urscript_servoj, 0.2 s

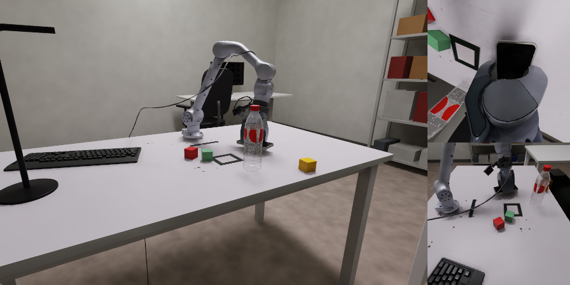R joints 32 117 -79 57 -21 -73, 333 117 39, 11 -34 -93, -26 90 -36, 74. Camera 1114 -517 334, -83 48 -28, 50 87 0
servoj([0.5591, 2.0465, -1.3811, 0.9878, -0.3592, -1.2726])
rq_move(70)

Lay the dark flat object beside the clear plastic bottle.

servoj([0.4105, 2.0904, -1.4178, 0.9410, -0.3969, -1.4123])
rq_move(117)
